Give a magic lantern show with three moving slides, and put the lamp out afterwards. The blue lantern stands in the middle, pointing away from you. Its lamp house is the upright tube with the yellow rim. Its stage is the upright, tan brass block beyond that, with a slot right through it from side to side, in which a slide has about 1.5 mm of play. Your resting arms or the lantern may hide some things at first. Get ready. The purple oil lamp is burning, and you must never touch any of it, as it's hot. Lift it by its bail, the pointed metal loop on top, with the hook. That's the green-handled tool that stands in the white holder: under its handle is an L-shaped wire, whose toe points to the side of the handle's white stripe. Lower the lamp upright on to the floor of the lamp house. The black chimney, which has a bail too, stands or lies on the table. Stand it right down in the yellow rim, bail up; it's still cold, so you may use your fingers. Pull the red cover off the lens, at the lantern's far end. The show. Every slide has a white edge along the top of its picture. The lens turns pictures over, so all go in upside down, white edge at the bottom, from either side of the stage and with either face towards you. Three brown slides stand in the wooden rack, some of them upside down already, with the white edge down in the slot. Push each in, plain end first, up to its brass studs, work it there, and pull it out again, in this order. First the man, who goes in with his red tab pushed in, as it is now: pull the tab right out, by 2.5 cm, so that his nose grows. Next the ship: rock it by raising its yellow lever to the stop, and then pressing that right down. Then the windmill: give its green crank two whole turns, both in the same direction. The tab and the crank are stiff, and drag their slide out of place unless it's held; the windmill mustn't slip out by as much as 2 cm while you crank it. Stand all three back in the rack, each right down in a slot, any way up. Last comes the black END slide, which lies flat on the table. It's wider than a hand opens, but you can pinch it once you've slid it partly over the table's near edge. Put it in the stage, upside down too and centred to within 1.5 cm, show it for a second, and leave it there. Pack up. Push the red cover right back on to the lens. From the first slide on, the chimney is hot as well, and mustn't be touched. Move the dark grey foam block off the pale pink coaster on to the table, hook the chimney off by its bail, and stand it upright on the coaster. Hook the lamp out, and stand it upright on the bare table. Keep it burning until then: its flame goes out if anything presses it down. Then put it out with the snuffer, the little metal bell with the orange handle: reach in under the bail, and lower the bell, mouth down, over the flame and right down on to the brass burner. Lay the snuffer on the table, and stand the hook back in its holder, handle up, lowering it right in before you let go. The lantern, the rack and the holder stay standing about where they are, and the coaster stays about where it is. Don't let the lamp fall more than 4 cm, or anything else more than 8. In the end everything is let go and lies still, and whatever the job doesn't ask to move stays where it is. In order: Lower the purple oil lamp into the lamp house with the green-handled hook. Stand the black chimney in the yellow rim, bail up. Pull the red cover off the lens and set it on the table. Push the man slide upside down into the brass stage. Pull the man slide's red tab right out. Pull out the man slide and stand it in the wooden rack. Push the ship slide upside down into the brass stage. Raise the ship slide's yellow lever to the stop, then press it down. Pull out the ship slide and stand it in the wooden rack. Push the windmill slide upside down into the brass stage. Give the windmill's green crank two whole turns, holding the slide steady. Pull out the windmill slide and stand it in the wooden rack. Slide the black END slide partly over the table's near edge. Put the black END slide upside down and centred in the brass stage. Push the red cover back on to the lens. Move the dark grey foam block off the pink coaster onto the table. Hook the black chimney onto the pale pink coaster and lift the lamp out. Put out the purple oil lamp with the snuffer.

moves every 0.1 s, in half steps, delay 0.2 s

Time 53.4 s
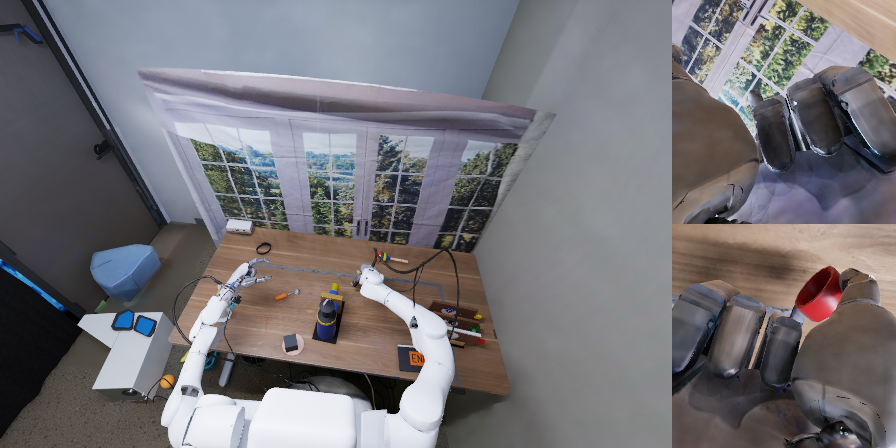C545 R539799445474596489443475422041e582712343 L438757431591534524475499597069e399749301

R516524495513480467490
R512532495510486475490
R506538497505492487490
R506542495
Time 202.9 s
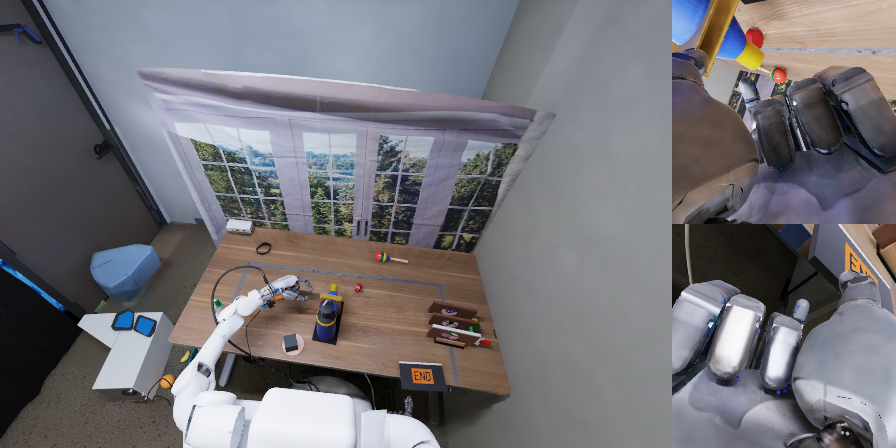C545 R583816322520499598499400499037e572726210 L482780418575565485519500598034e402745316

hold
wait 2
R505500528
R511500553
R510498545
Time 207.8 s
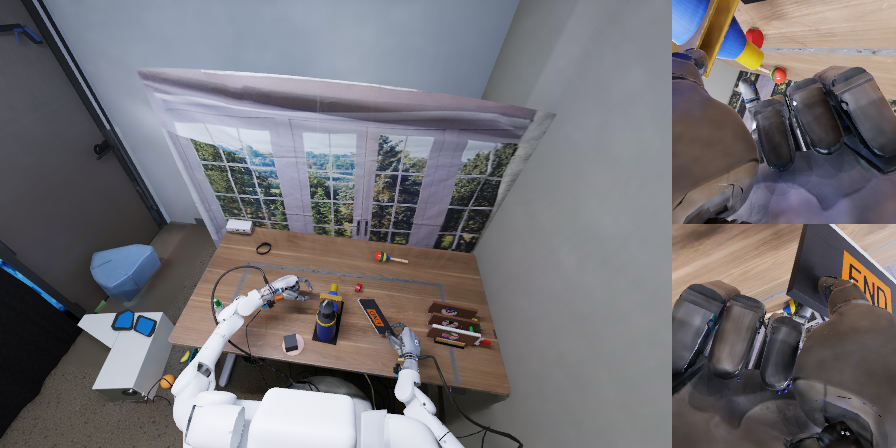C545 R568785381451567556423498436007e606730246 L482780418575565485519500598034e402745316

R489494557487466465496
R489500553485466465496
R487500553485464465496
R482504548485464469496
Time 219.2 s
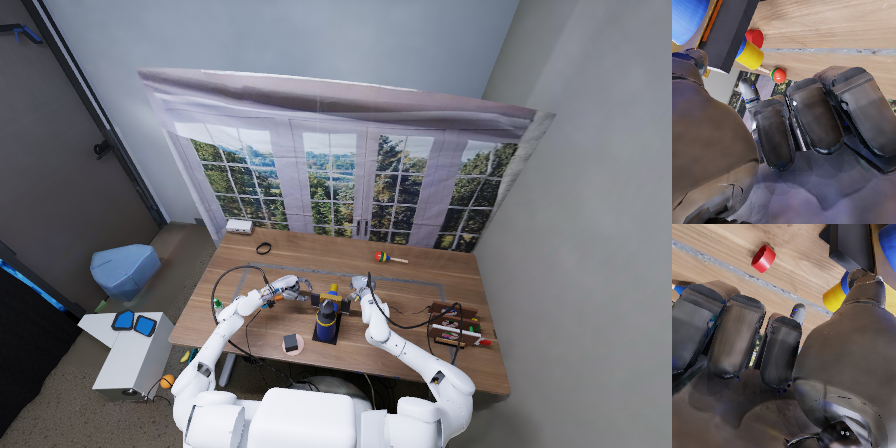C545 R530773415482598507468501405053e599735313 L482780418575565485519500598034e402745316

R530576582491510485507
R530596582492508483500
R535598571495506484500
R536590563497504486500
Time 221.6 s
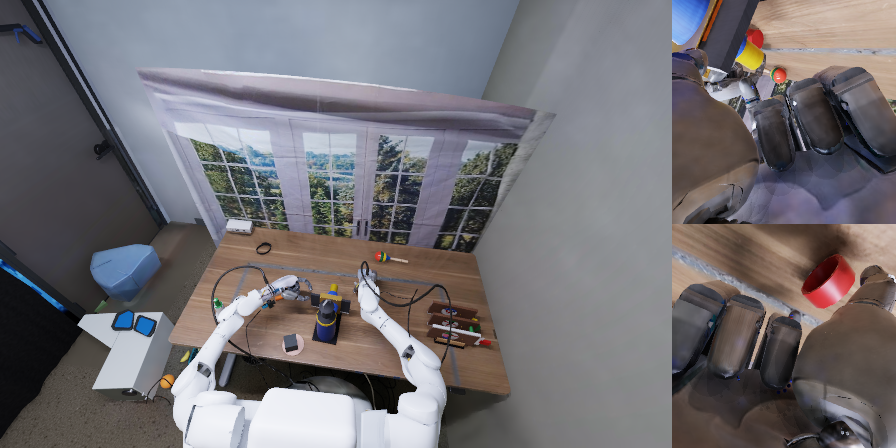C545 R543808445499600502459501409069e579736328 L482780418575565485519500598034e402745316

R504506498500500500460
R502502498500500500460
R504502498500502500463
R506502499500502500463
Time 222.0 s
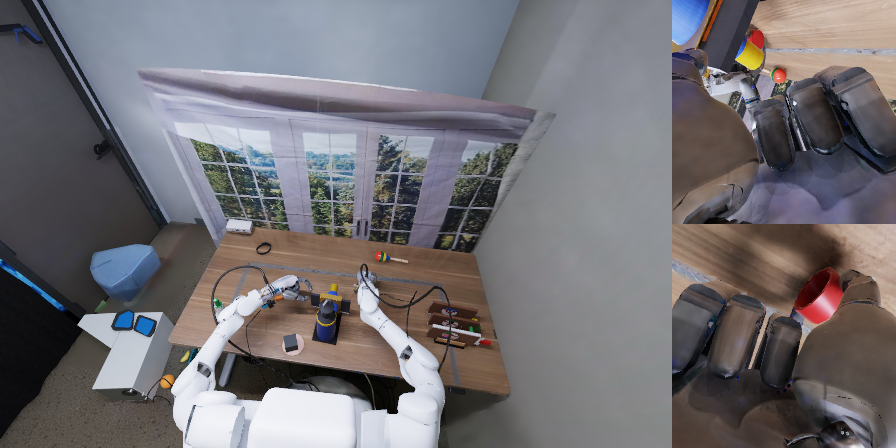C545 R543811444498600501459500409040e577737328 L482780418575565485519500598034e402745316

R504502500500500500463
R502472500
R502442500
R502450504
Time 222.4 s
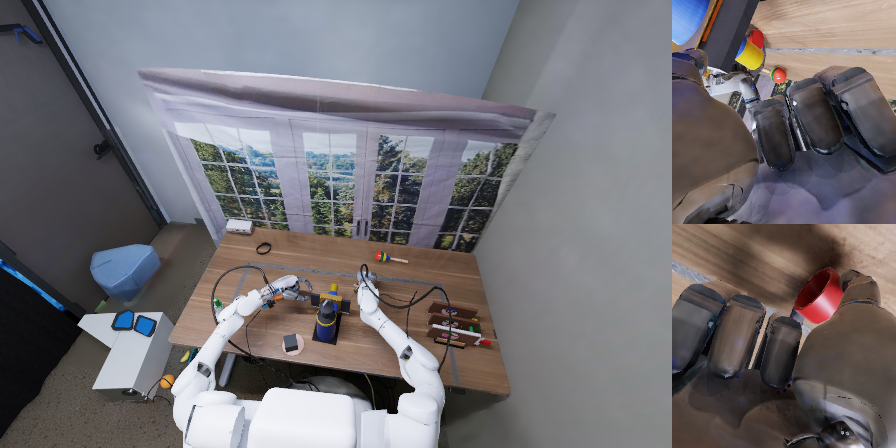C545 R543810444498600501459500409040e578737328 L482780418575565485519500598035e402745316

R499476506
hold
hold
hold
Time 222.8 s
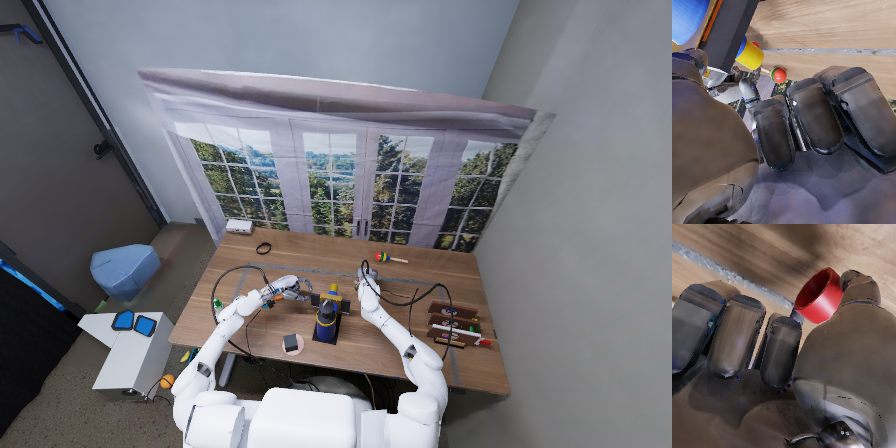C545 R543804444498600502459501409040e580736328 L482780418575565485519500598035e402745316

R506500499499504508490
R508500497498508518490
R514498499497514532490
R516496499494518543490
R522496498492520545490
R522496500494520545490
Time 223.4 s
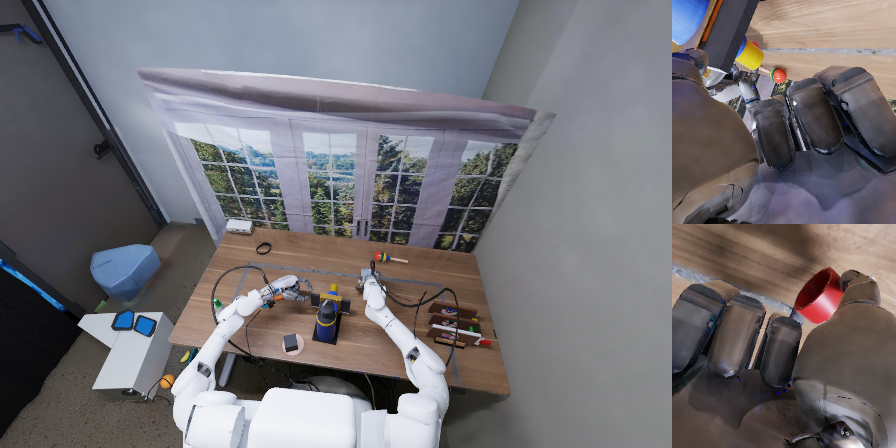C545 R544804443481598499454491412040e582737326 L482780418575565485519500598035e402745316

R516500501492518545490
R514504501490518545490
R506504501488520545490
R502504500486520545490
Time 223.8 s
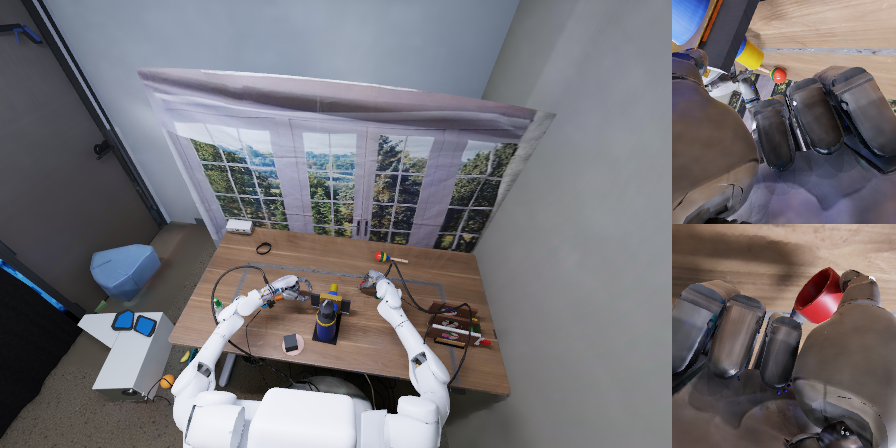C545 R546804443451587498450470419040e584739322 L482780418575565485519500598035e402745316

R496504500484518544490
R494504503482518542490
R484502505480518542490
R479498508480518542490
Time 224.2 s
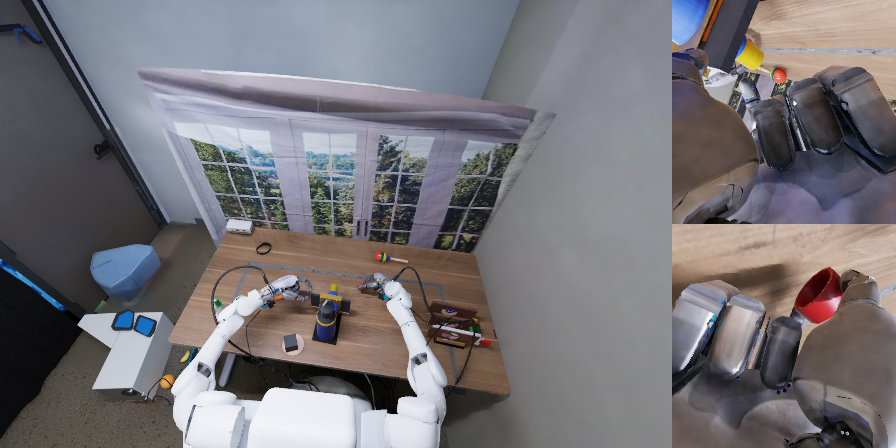C545 R546805442426567497453446430040e582740322 L482780418575565485519500598035e402745316

R471494509477520538490
R467494507475522536490
R450484507473524535490
R442480503471524531490
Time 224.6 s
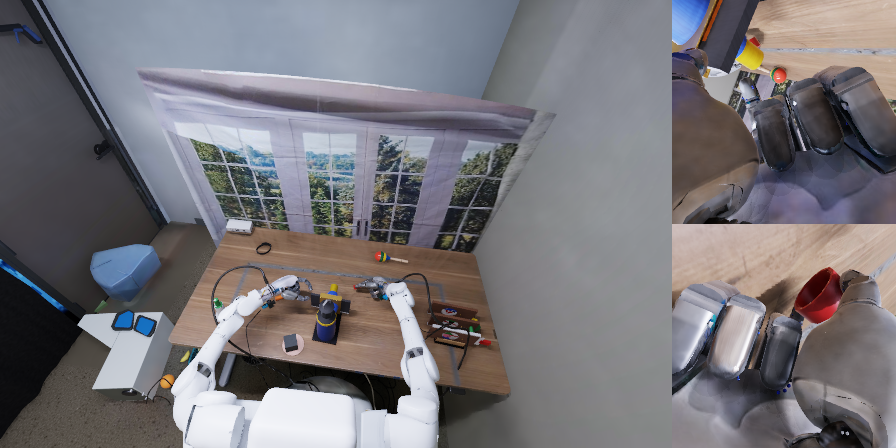C545 R541805443410544499463424447040e577738327 L482780418575565485519500598035e402745316

R428466505470526525490
R420456503468530519490
R414442502471528513490
R416434500475526508490
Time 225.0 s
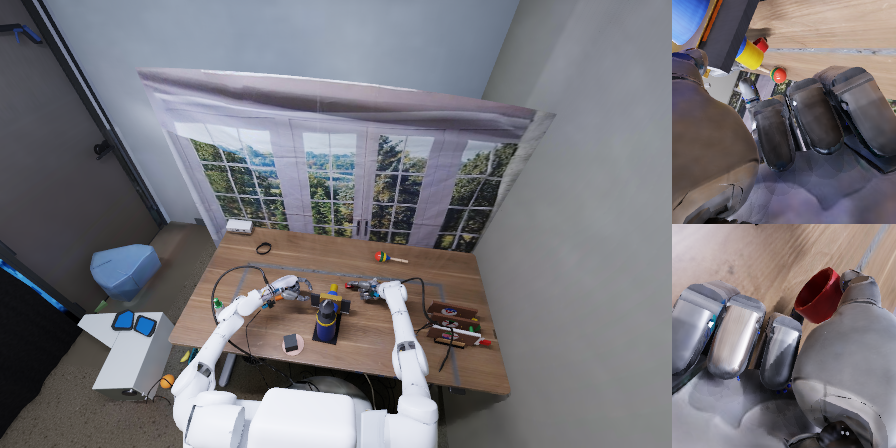C545 R529803442404527510471408473040e569737331 L482780418575565485519500598035e402745316

R440446504482520504490
R460458504490514503490
R488480505496508500490
R494490503
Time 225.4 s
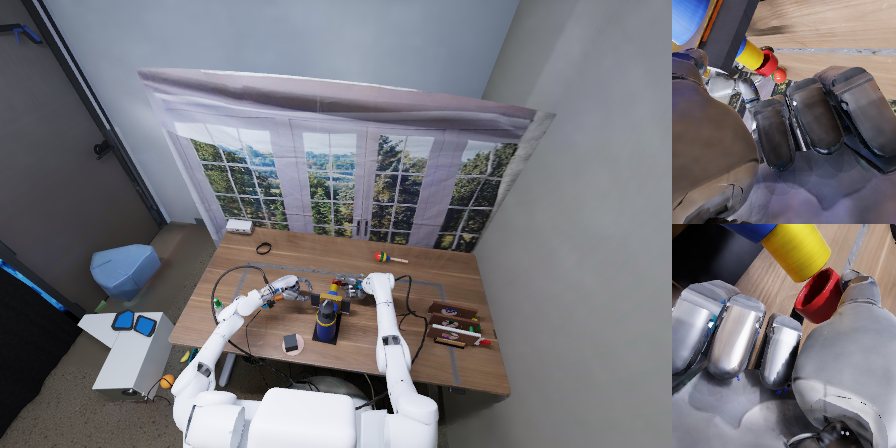C545 R514794441406526520472404493040e557736335 L482780418575565485519500598035e402745316

hold
Re508498503
Re508498503
hold
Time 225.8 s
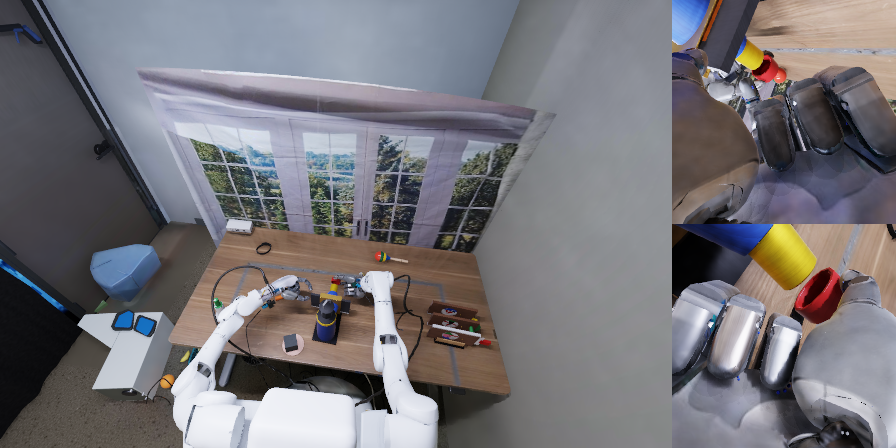C545 R513792442406526522473404495040e555735335 L482780418575565485519500598035e402745316

hold
R496498502
R496498502
hold
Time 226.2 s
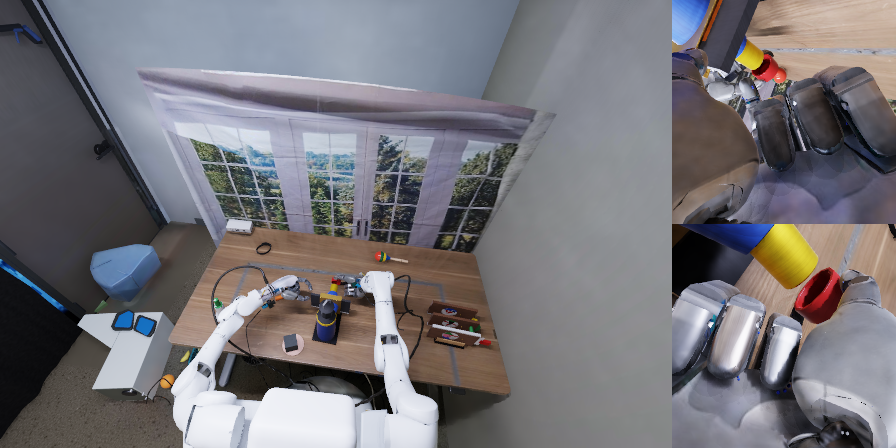C545 R514792442406526522472404495040e555735335 L482780418575565485519500598035e402745316

hold
hold
hold
hold
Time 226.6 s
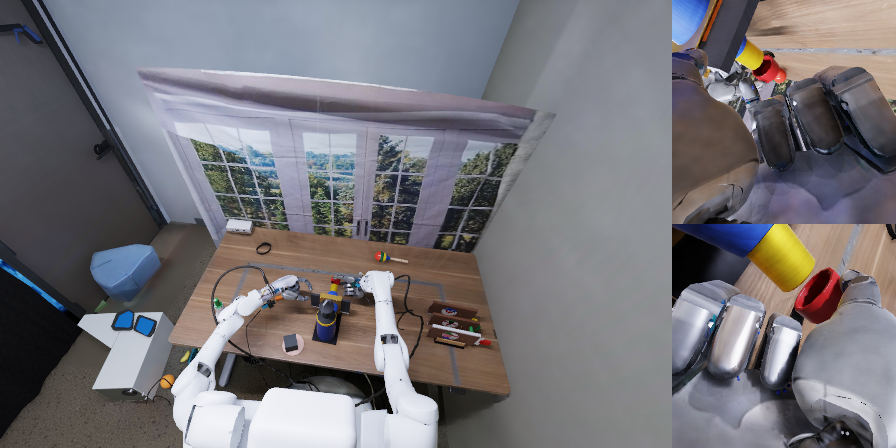C545 R513792442406526522473404495040e555735335 L482780418575565485519500598035e402745316

hold
R499500494
R499500488502498500490
R497502484
R496504482
R496504482
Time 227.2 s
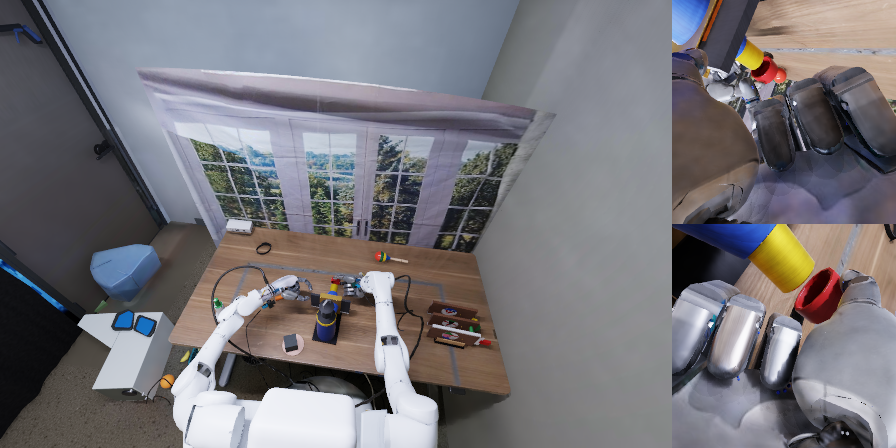C545 R513791441406526522472404494040e556736334 L482780418575565485519500598035e402745316

R501506488
R501510488
R495510488
R499512488496498500490
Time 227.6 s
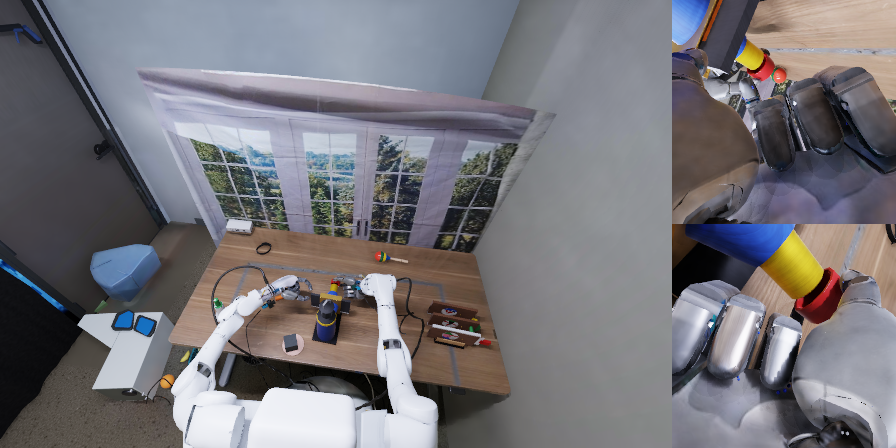C545 R513791439406525522473404493040e558738332 L482780418575565485519500598035e402745316

R499512488492498501490
R501506490484500501490
R501504486478500502490
R505502486482498500490
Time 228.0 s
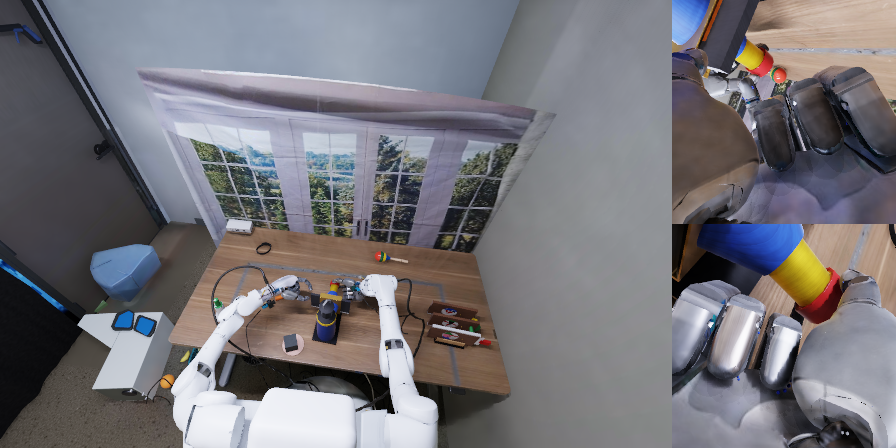C545 R512792437405525520474403497040e560737333 L482780418575565485519500598035e402745316

R503500486486498499490
R501502486494500499490
R501502488
R500500500
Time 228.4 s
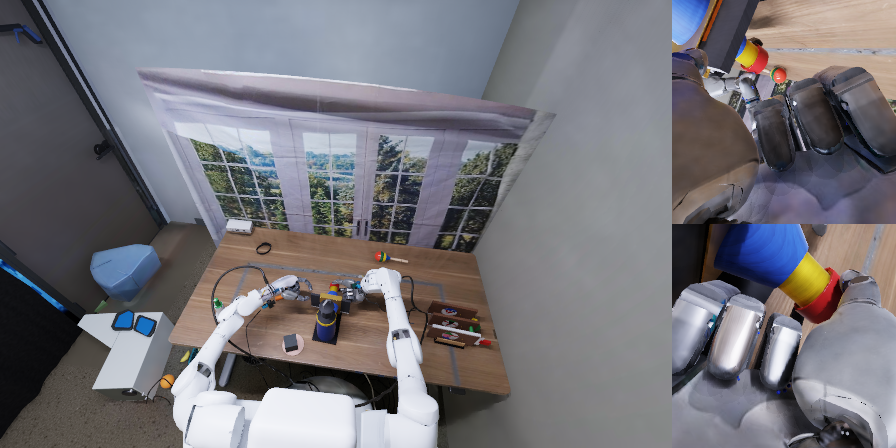C545 R512792434405526517475403508040e566731338 L482780418575565485519500598035e402745316

R500500500
hold
hold
hold
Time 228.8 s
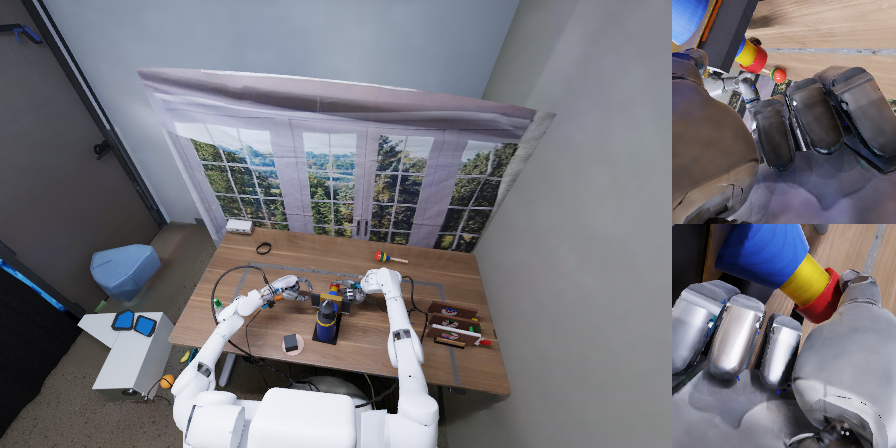C545 R512792434405526518475404508040e567731338 L482780418575565485519500598035e402745315

R500500498500500500508 L485504485500496500507
L469508473500492502507
R500500500500500500533 L438524441498482504520
R498500500500500500533 L420532415499474506518
R516496497500500500520e530496495 L421544389495470511528
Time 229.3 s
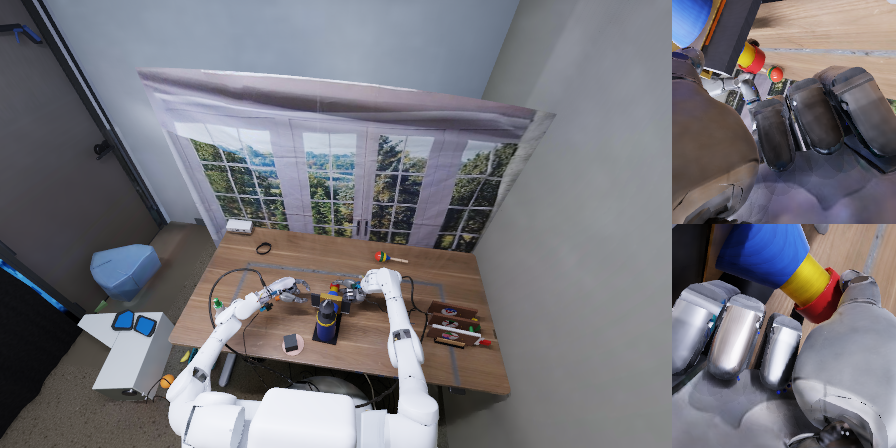C545 R512792434405526518475404508046e567731337 L478780415575565489515499599044e398744309

R533490493500500500505e545494492 L432548376495470513520
R570488492507500493500 L448552368495472514511
R575478487511498493500 L455558366495472514500
R579472481525496490500 L464558377495476513500
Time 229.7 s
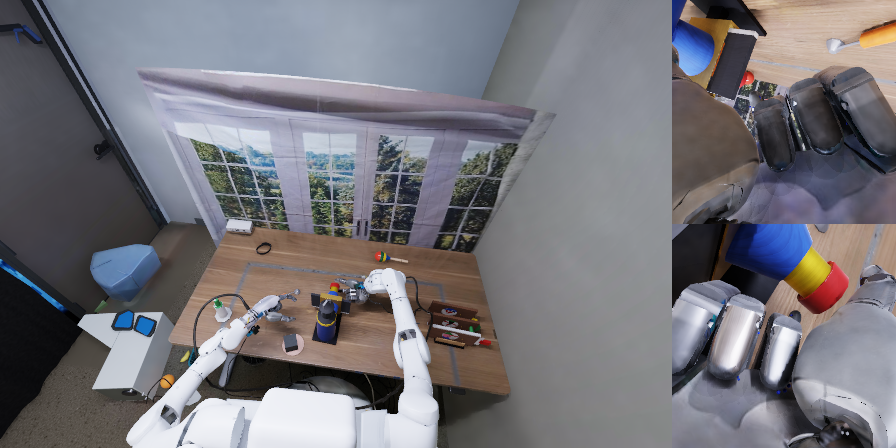C545 R517791433405526518475403507069e573730336 L464786397572569505493500600074e386740282

R573466481539492486500e605518420 L470558390495480511500
R568466478545490484500e614506407 L479546424495486509500
R561474468544488480500 L487532449496492504500
R553476467545488482500 L492512479
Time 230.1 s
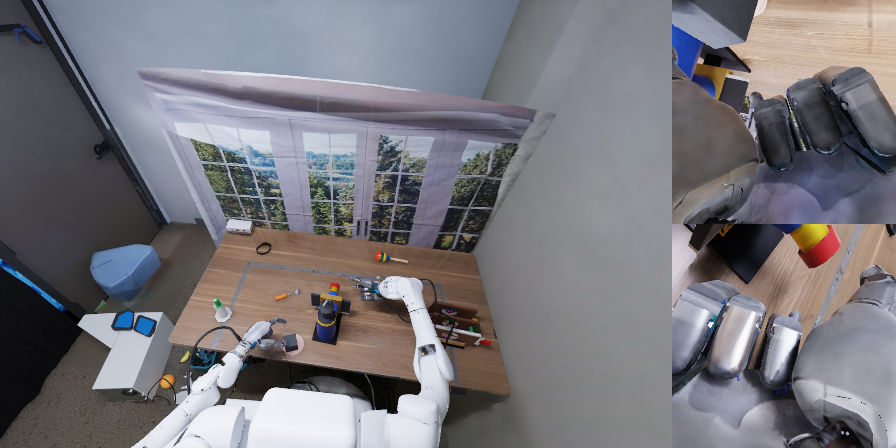C545 R534783432407529522468406486069e589733324 L457796376564576515477500597075e383733261

R556474471545488482500 L497506492
R562470472545488482500
R562470474545490482500
R564474474543490482500
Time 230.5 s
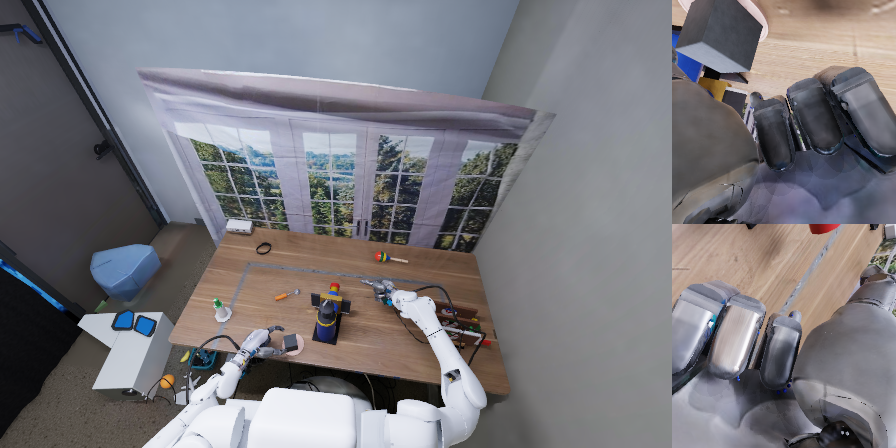C545 R547776428409533525458422454069e605731305 L456799372562577516475500597075e383732256

R562476472543490484500
R566474474545492484500
R568478474543492484500
R572480475543492482500
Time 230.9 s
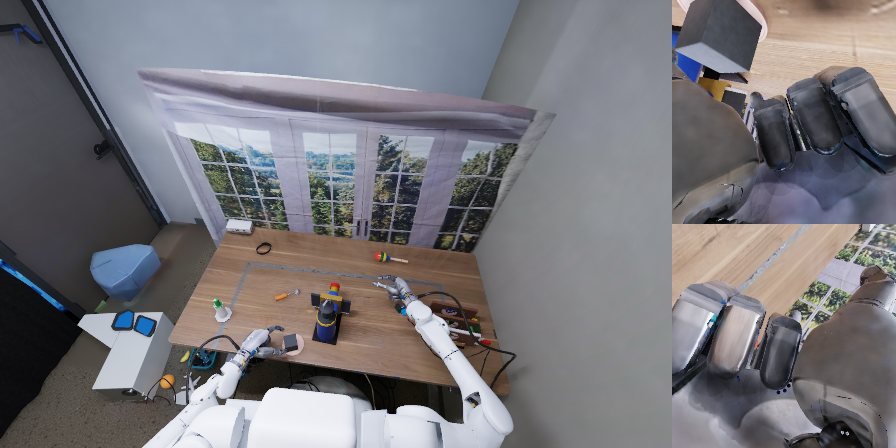C545 R560767424412535531454448428069e614727289 L456799372562577516475500597076e383732256

R574478479543492482500
R575478481541494482500
R573478483541494484500
R553486487529496489500
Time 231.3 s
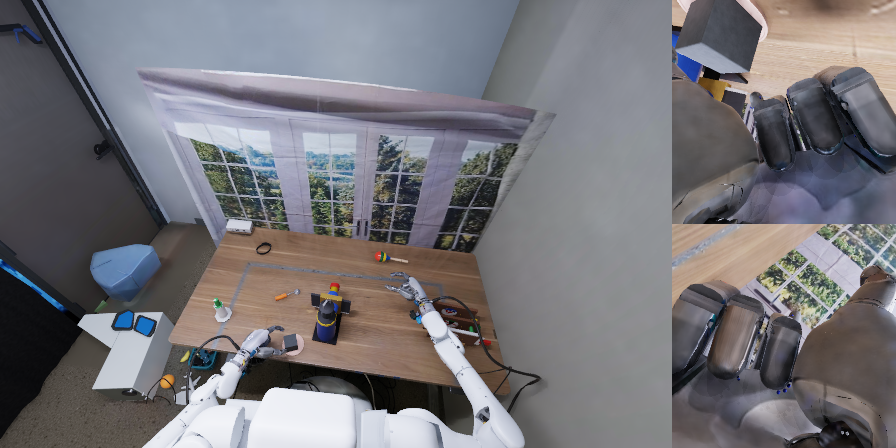C545 R573760420414535536455480413069e616725281 L456799372562577516475500597076e383732256

R540496494517498492500
R518496498510498497500
R506498501
hold
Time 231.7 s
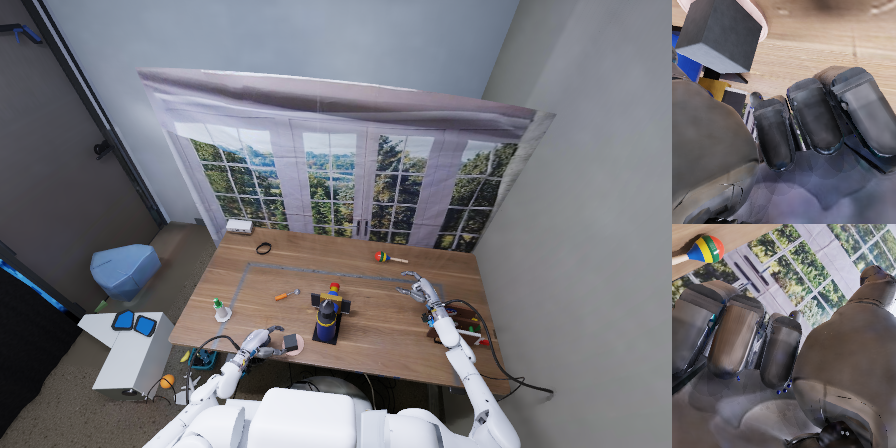C545 R582757418415534540457500410070e614728280 L456799372562577516475500597076e383732256

hold
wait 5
L516520504
L531538509
L527532508
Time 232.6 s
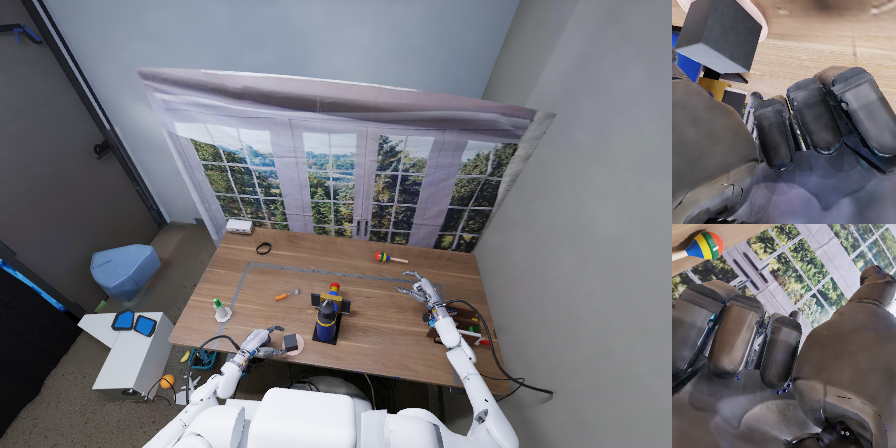C545 R582757418415533540458501409070e614729280 L456800372562577516475500597076e384733256

L525526508
L523528508
L523526506
L511512505500500500460
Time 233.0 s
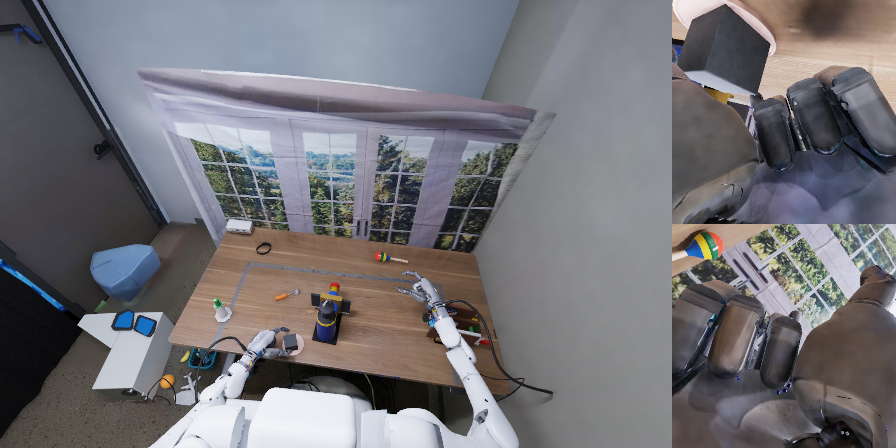C545 R582757418415533540458501409070e614729280 L462806373562577516475500597076e387737259

L502502504500500500460
L498500502500500500460
L500502500500500500460
L500502500500500500460
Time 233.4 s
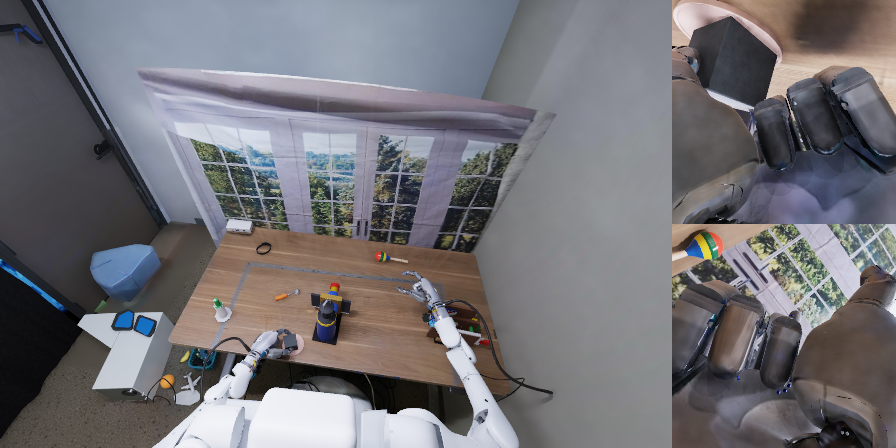C545 R582757418415533540458501409070e614729280 L464808374562577516475500597047e388740260

L500500500500500500460
L500474500
L500448500
L500460498
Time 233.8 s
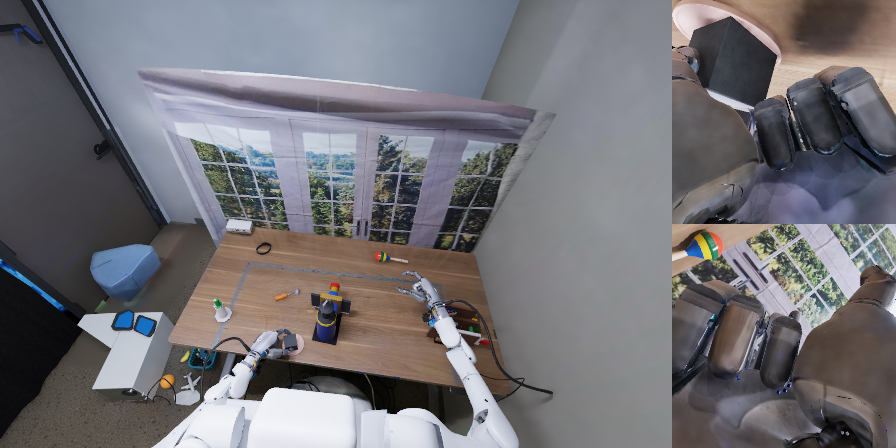C545 R582757418415533540458501409070e614729280 L464808374562577516475500597047e388740260

L498486498
L498502496
hold
hold
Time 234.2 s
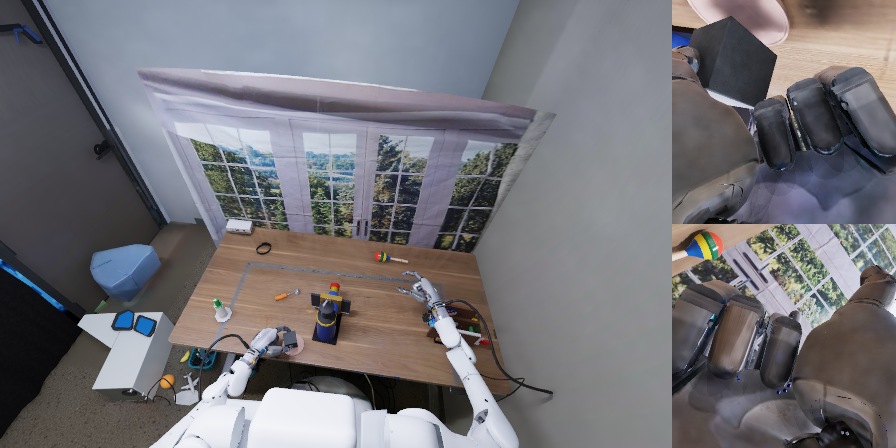C545 R582757418415533540458501409070e614729280 L464802374562576516475499597047e387738259

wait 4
L502500520
L504500540
L510496581
L514496611
L516490625
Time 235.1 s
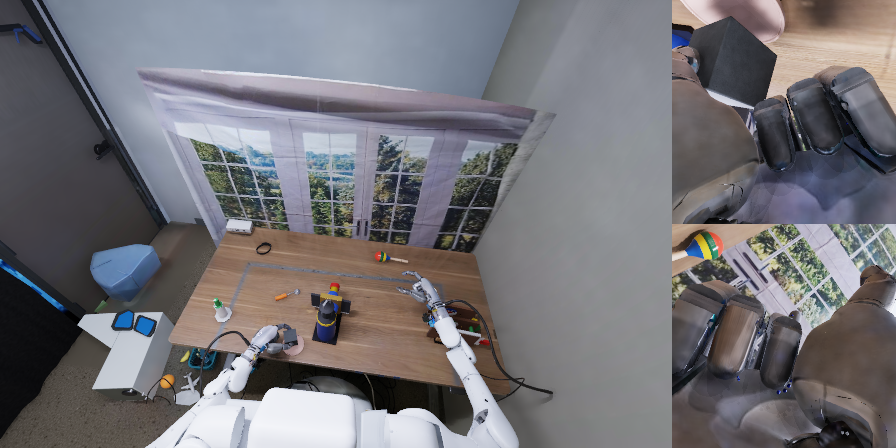C545 R582757418415533540458501409070e614729280 L464802379562577515475501597047e387740263

L517488621502498500490
L514500589
L512512563
L507528531
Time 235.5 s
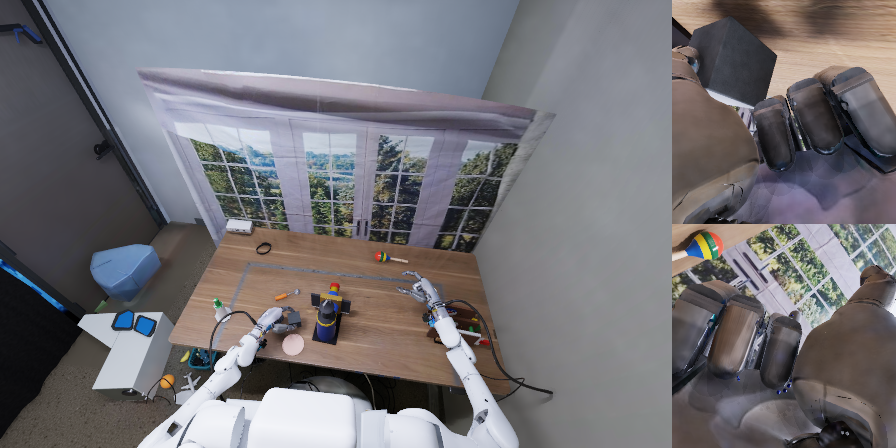C545 R582757418415533540458501409070e614729280 L466803399562577515475501597047e392747277

L505532514
L504528504
L504522502
L502510502
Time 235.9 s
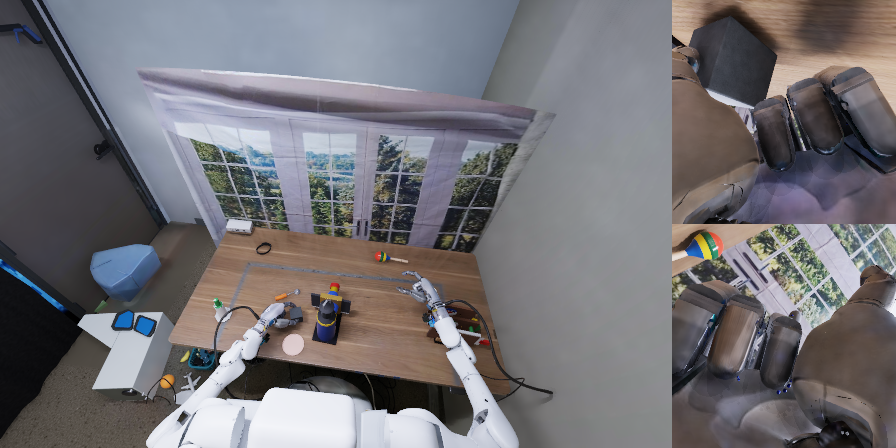C545 R582757418415533540458501409070e614729280 L467808405562577516474501597047e396750284

hold
hold
hold
hold
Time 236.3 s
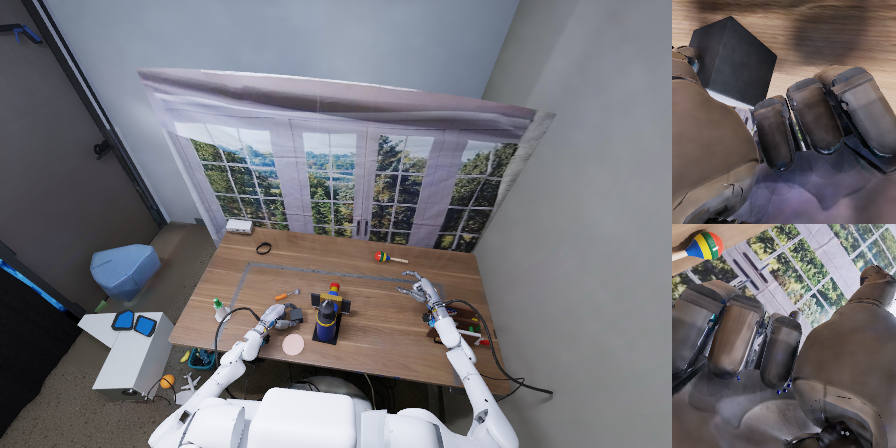C545 R582757418415533540458501409070e614729280 L467810405562577516474501597047e396750284

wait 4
L502500500500502500530
L502500500500502500530
L500500500500500500525
L498500500500500500505
hold
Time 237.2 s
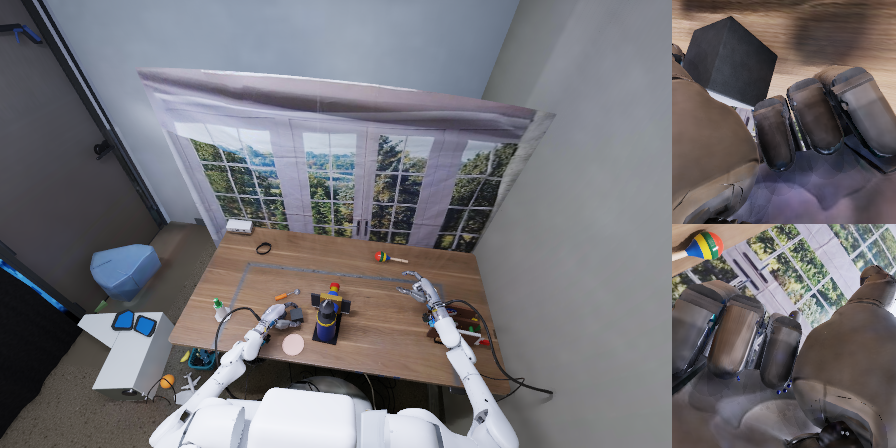C545 R582757418415533540458501409070e614729280 L468810405562577516475500597069e396750285

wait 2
L490488497500500500505
L480476496500500500505
L453454490500498498500
L431440488502496498500
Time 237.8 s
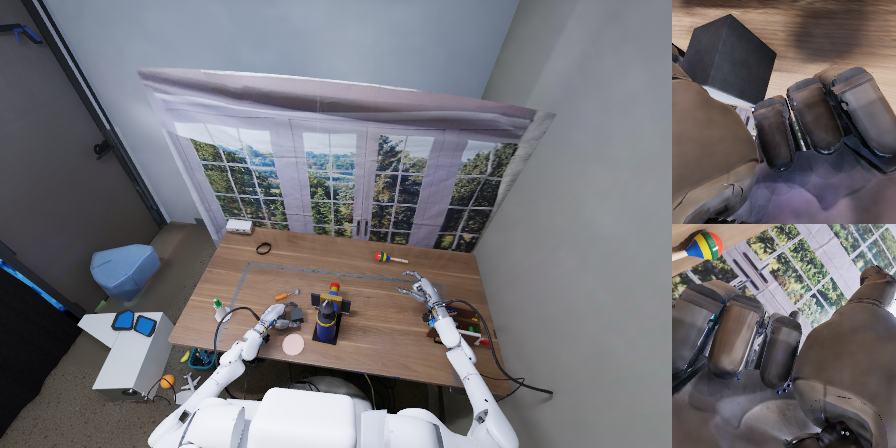C545 R582757418415533540458501409070e614729280 L466808405562577516475500597074e395749284

L401442489505492493494
L384450489507490489494
L373460492505486489490
L373460494505486489493
